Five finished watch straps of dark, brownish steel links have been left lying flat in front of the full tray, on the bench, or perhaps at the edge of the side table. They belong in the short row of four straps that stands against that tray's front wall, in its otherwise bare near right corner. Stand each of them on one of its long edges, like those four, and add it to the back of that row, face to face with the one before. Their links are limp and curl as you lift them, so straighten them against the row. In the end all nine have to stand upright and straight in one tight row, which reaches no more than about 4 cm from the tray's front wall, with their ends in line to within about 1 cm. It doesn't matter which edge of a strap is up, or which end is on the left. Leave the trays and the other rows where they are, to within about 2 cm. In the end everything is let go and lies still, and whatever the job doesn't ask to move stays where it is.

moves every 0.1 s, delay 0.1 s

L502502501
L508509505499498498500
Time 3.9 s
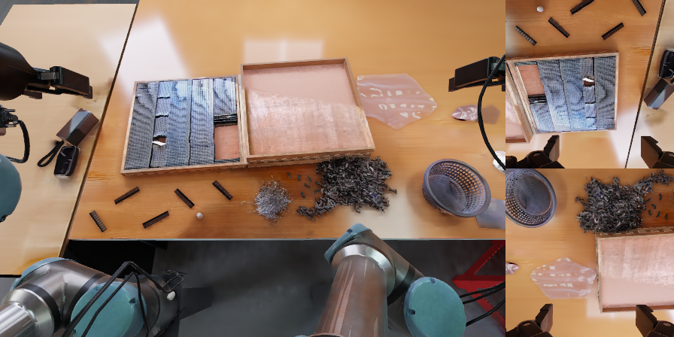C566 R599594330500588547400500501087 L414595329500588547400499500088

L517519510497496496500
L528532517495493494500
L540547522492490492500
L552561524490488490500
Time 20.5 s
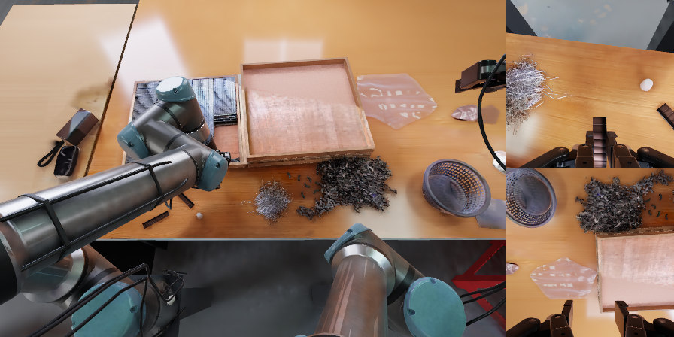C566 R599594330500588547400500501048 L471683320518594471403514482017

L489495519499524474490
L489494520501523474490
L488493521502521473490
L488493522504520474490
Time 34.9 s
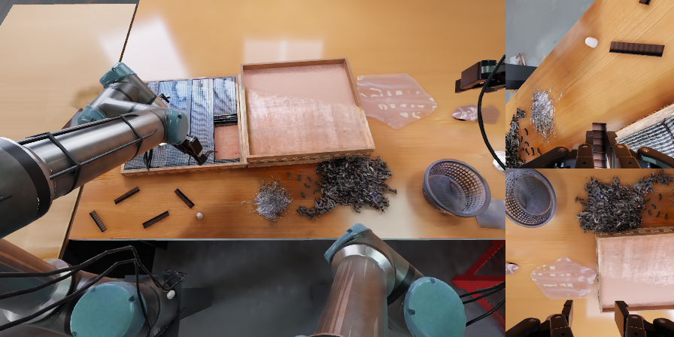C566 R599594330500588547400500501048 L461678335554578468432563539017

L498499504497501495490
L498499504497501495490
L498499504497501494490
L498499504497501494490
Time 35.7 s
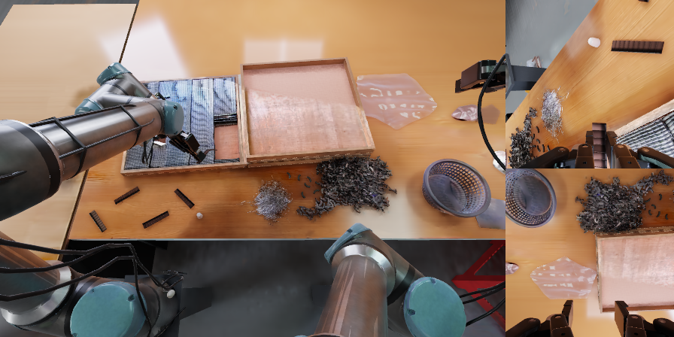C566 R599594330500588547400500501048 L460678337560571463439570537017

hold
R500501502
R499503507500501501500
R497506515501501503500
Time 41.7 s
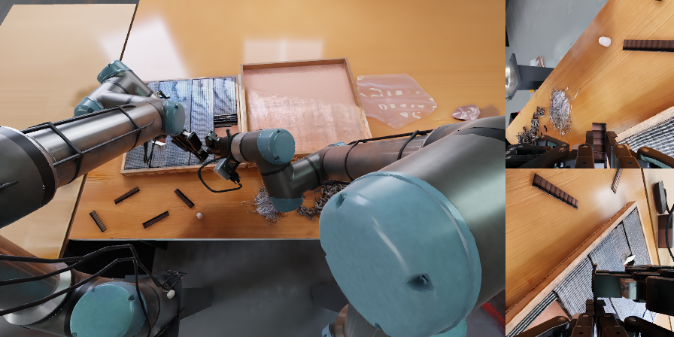C566 R465675342440571537439430537005 L463674335561571463439571536017

R500500500500500500495
R500500500500500500495
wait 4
L499500500500500500525
L499499500500500500525
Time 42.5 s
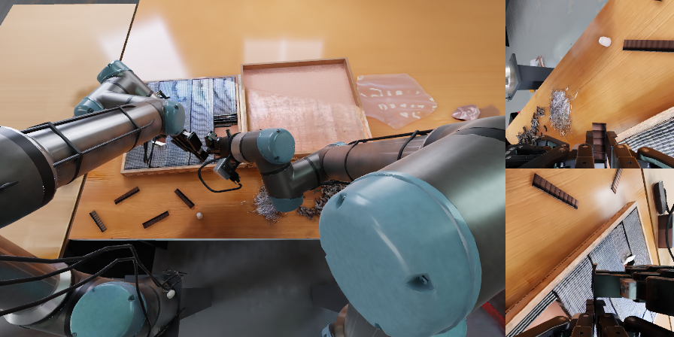C566 R465675342440571537439430536005 L463674335560571463439571536017

L497497501500500500525
L496496501500500500525
L495495502500500500522
L494495503501500500506
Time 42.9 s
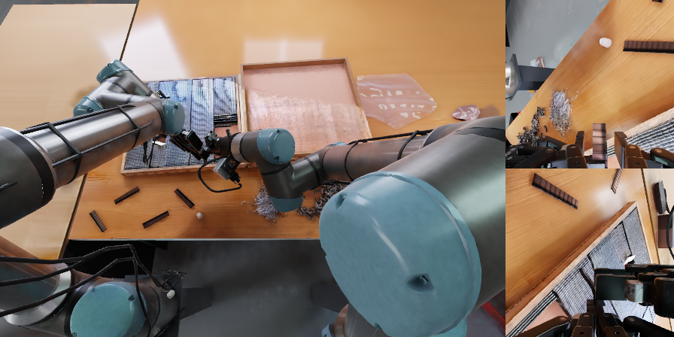C566 R465675342440571537439430536004 L462674335560571463439571536039

L494495503
L494495503
L495496502
L495496502
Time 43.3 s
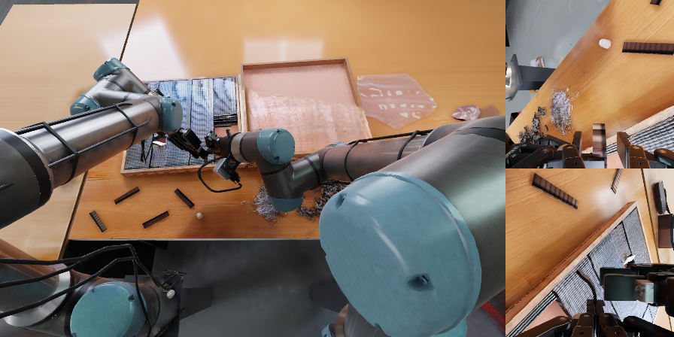C566 R465675342440571537439430536003 L461673336561571463439571536042

L495496502
L496497502
L496497502
L496497502
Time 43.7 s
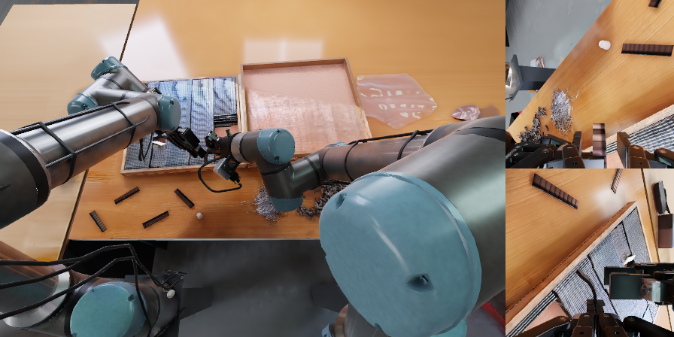C566 R465675342440571537439430537003 L460672336561571463439571536042

L496497502
L496497502
L496497502
L496497502
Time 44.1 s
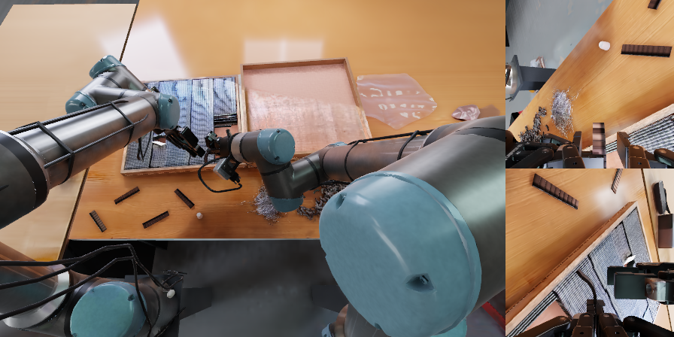C566 R465675342440571537439430536003 L460671336561571463439571536042

L496497502
L496497502
L496497502
L497498502
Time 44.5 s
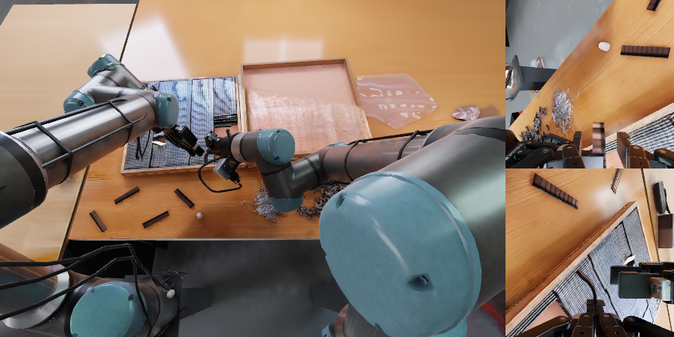C566 R465675342440571537439430536003 L459670336561571463439571536042

L498499501
L498499501
hold
hold
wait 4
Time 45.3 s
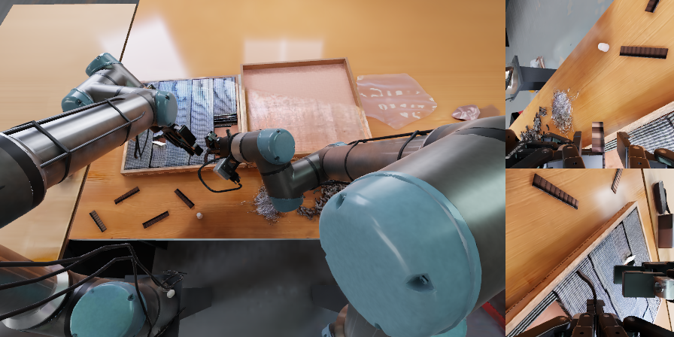C566 R465675342440571537439430536003 L458670337560571464439571537042

hold
L501501499
L501502497498499502500
L501503494497498504500
L501505490496496507500
L501507486494495511500
L501509482493493514500
L500511479493491517500
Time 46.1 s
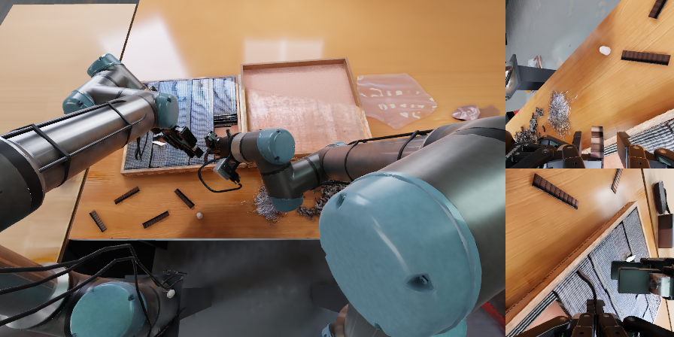C566 R465675342440571537439430536003 L458671335558573463435568533042

L499513476492488519500
L498514474492486521500
L497516472492484523500
L496516471493482525500
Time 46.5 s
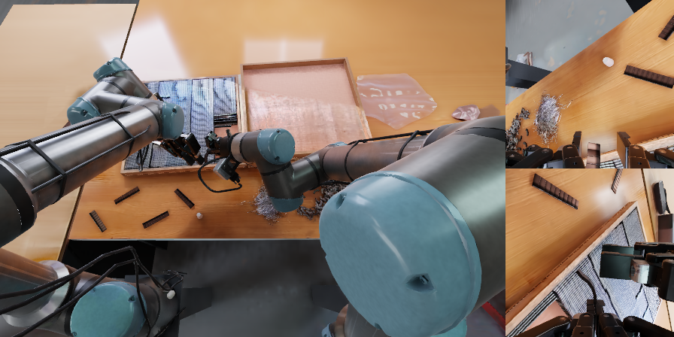C566 R465675342440571537439430537003 L458674329549579463422559522042

L494517471494479526500
L492518471495477527500
L490518472497475527500
L489518474498474527500
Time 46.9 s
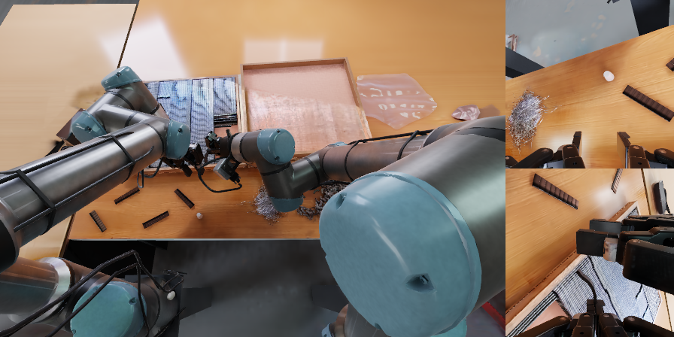C566 R465675342440571537439430537003 L457678322538586465409542505042

L487517476500472526500
L486517478502471525500
L485516480504470524500
L485515482505470523500
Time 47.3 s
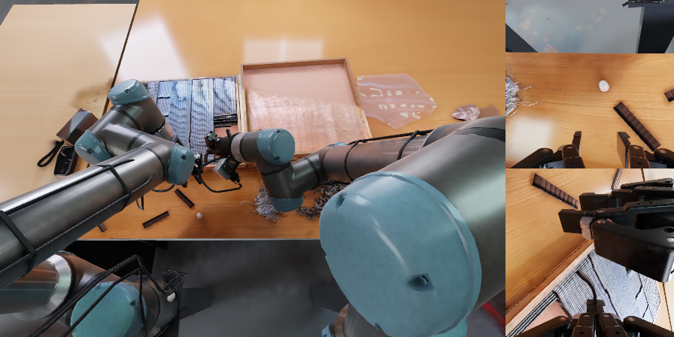C566 R465675342440571537439430537003 L454682317525593472404521484042

L484515484506470521500
L484514487508470519500
L484512489509470517500
L485511491509471515500
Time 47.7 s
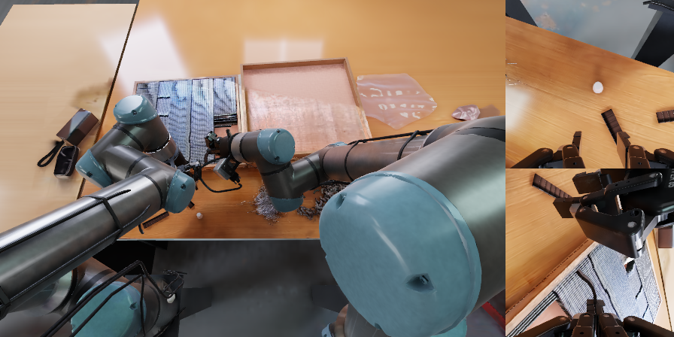C566 R465675342440571537439430537003 L450685313513597481408505460042

L486510493510473512500
L487509494510475510500
L488507495509477508500
L489506496508480507500
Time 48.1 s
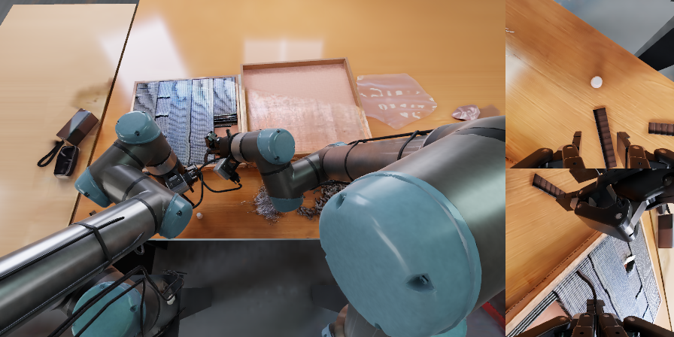C566 R465675342440571537439430537003 L446688311505599491420499441042

L491505497507483506500
L493504498506486504500
L495503499505490503500
L497502499503494502500
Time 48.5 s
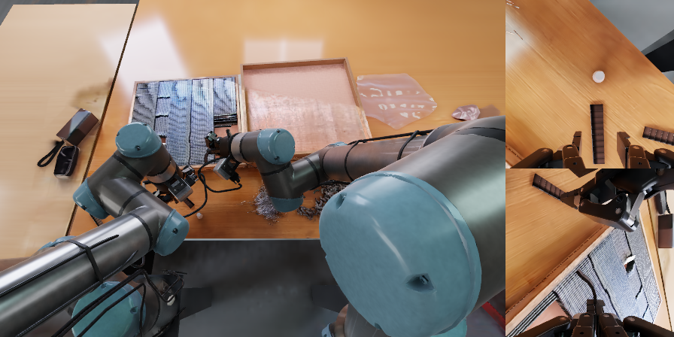C566 R465675342440571537439430537003 L444689310501600498429499429042

L498502499502496501500
hold
hold
hold
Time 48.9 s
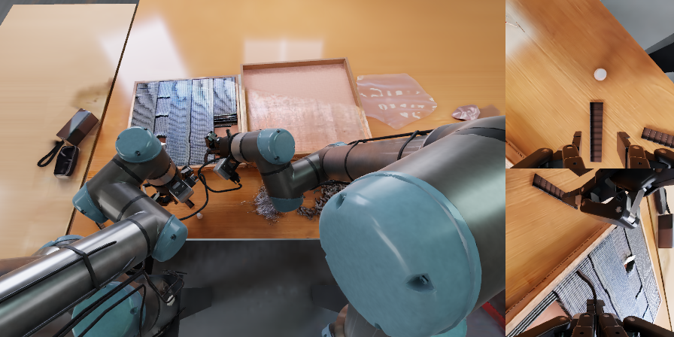C566 R465675342440571537439430537003 L443689310500600500433500426042

hold
hold
hold
hold
R503503502495506498497 L502503500499501500483
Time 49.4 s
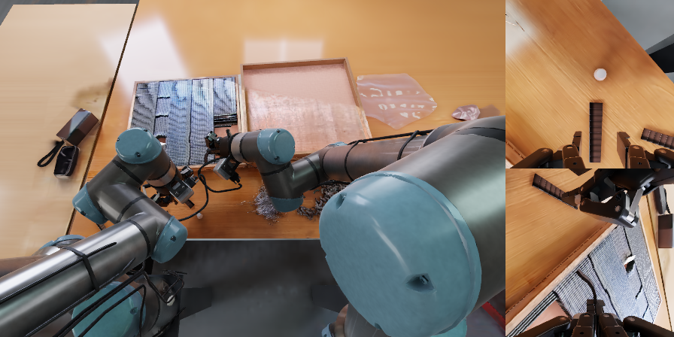C566 R465675342440571537439430537003 L443689310500600500433500426042

R507506504491512495497 L503506499500501500483
R510509506487517492497 L504509498500501500483
R511510506485520491497 L505511497
R512511507483522490497 L505513497500501500492
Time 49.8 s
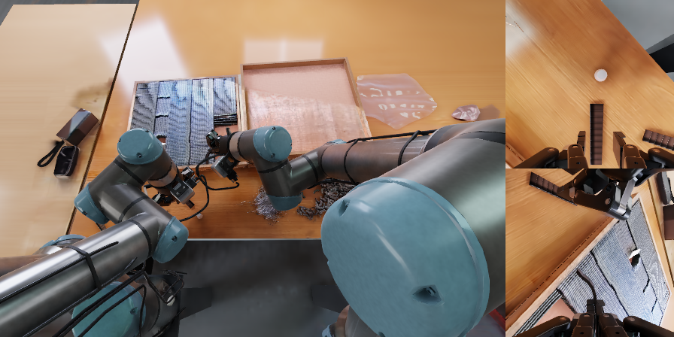C566 R466677343445575536440434546003 L444690310500600500432500426029

R512511507482523489497 L505513497
R513512506482524489497 L505514497
R513512506482524489497 L505514496
R513512506482524489497 L504512497
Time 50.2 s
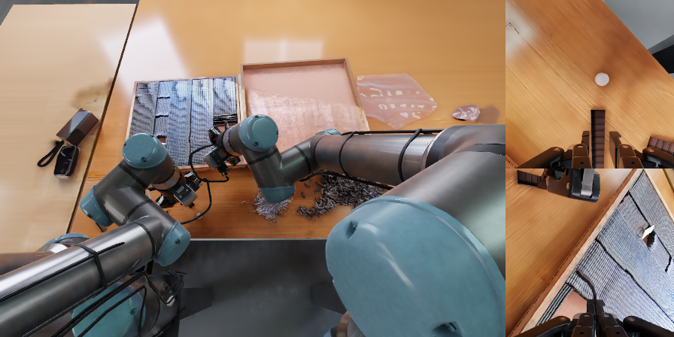C566 R469680345459585534446447565003 L445693309500600500432500427025

R513511506482523489497 L503511498
R510508505486518491497 L501508499
R509508504487517491497 L501506499
R508508504488516492497 L500504499
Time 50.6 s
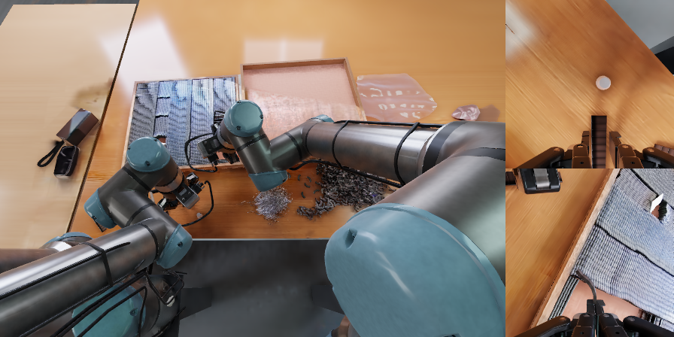C566 R472682347472592528456462581003 L446696309500600500432500427025

R508508503489515493497 L500503500
R508508503489515493497 L500503500
R507508503489514493497 L500502500
R507508503490513493497
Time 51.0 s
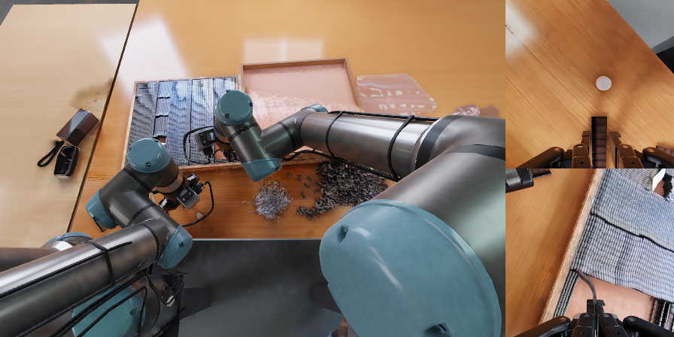C566 R474684348481596522465473590003 L446697308500600500432500427025

R506507502491512494497
R506506502492511494497 L500501500
R505506502492510495497
R504505502493509496497
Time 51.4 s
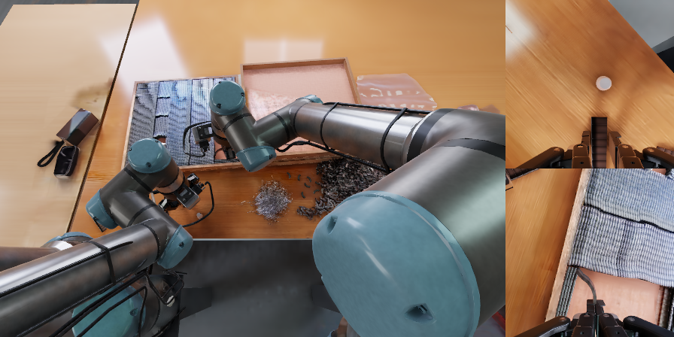C566 R476686349488598515473482595003 L446697308500600500432500427025

R504505501493508496497
R504505501494508496497
R504504502494507497497
R504504502495506497497 L500501500
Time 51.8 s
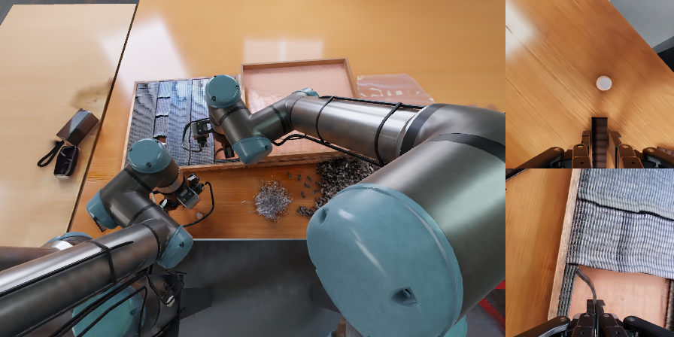C566 R477687349492599511479488597003 L446697308500600500432500427025

R503503502496506497497
R503503501496505497497
R503503501496505497497
R503503501496505497497
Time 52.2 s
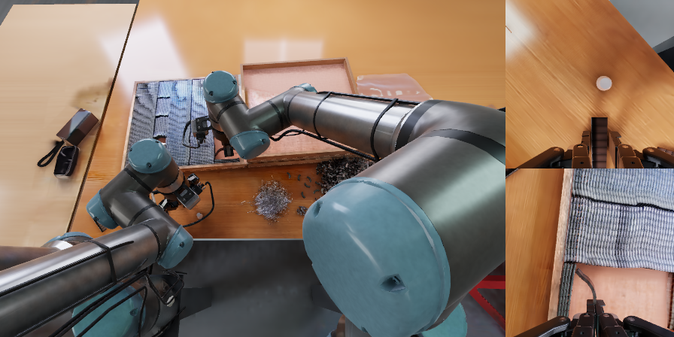C566 R478687350495600507484492598003 L446698308500600500432500427025

R503503501496505498497
R503504502496506498497
R503504502496506498497
R503504502496506497497
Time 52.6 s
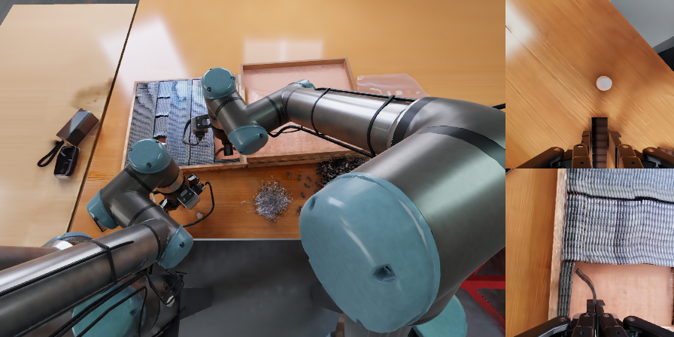C566 R478688350497600504488496599003 L446698308500600500432500427025

R503503501496505497497
R503503501497504498497
R502502500498503499497
R501501500
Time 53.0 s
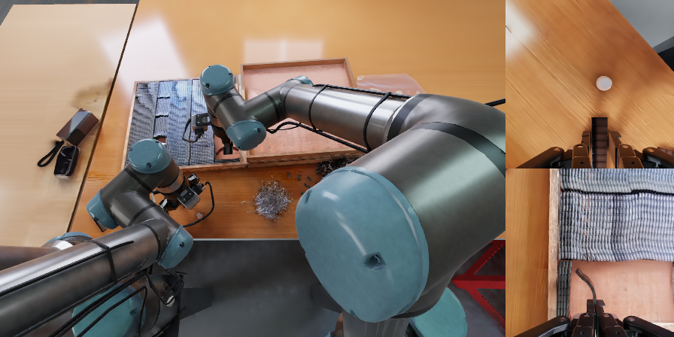C566 R479689350499600501492499600003 L446698308500600500432500427025

hold
hold
hold
hold
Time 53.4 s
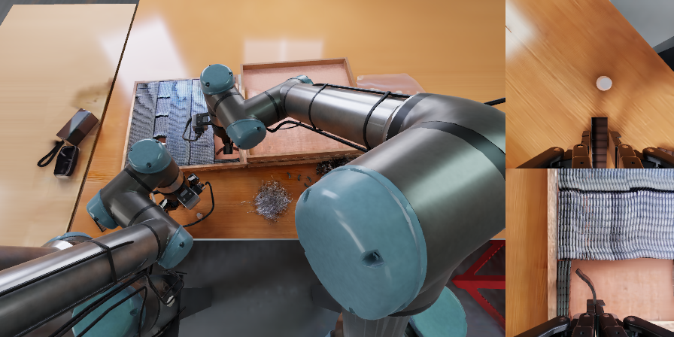C566 R479689350500600500494500600003 L446698308500600500432500427025

R499502499
R498504498
R497505498
R496506497
R496506496
R497506496
R498506497
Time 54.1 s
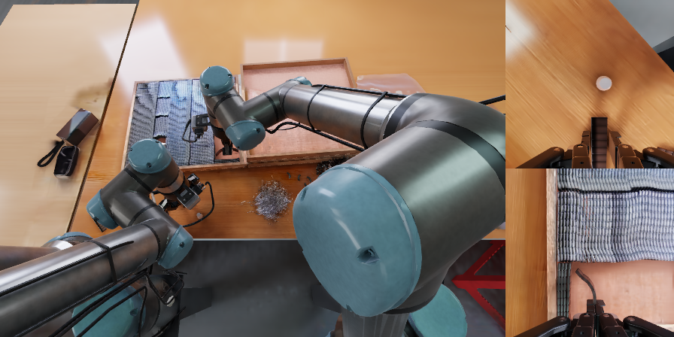C566 R479690350500600500494500600003 L446698308500600500432500427025

R498506497 L500501500
R499505498
R499505498
R499504498
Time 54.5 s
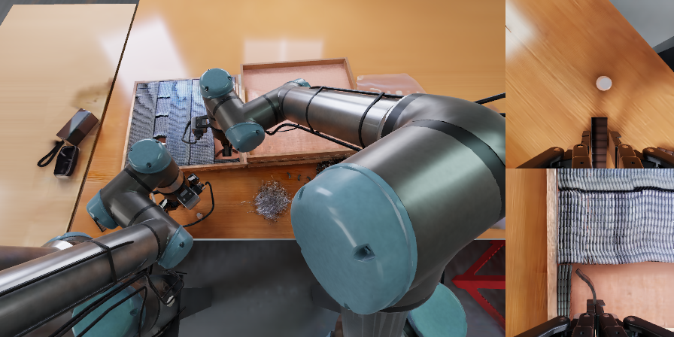C566 R478691350500600500494500600003 L446698308500600500432500427025

R499504498
R499504498
R500504498
R500500500 L500500500
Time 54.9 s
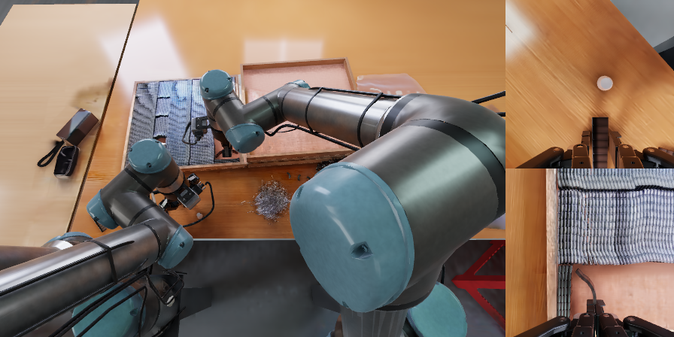C566 R478692349500600500494500600003 L446698309500600500432500427026

R500500500
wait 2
L500495499
L499490498
L499489498
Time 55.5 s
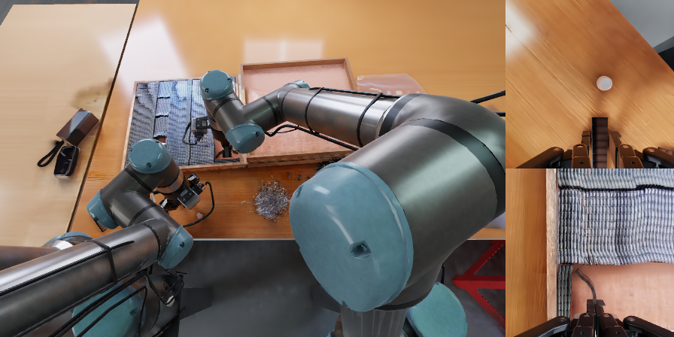C566 R478692349500600500494500600003 L446698308500600500432500427026

L500490499
L500494499
L500496500
L500498500
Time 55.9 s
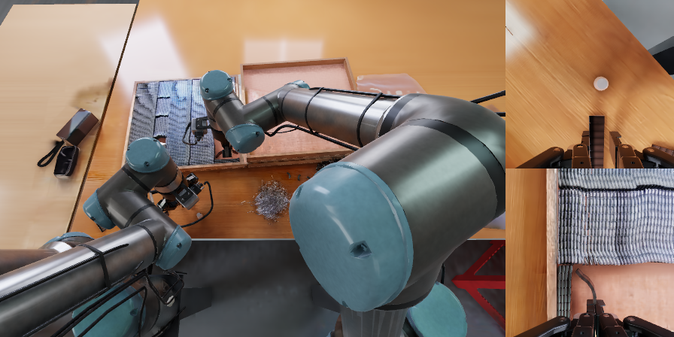C566 R478692349500600500494500600003 L446696308500600500432500427025

hold
hold
hold
hold
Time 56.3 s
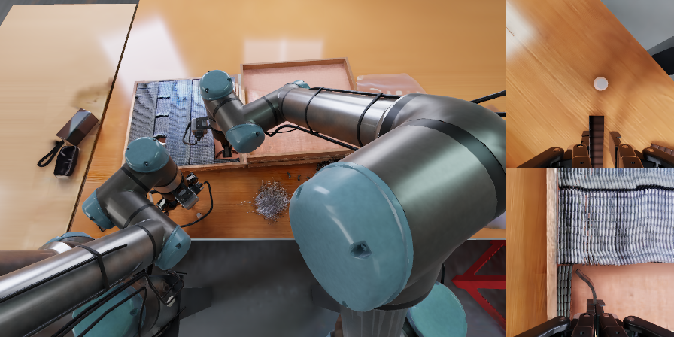C566 R478692349500600500494500600003 L446695308500600500432500427025

hold
R500501500
R500502499
R500503499
R500504498
R500505498
R500505498
R500505498
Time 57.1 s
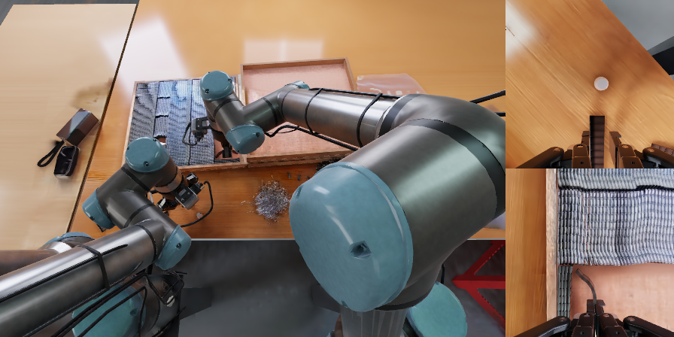C566 R478693349499600501494499600003 L446695308500600500432500427025

R500506498
R500505499
R500505499
R500505499
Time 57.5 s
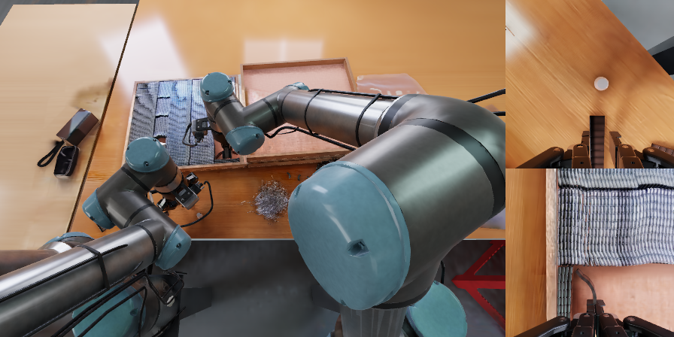C566 R478694349499600501494499600003 L446695308500600500432500427025

R500504499
R501504499
R501504499
R501504499
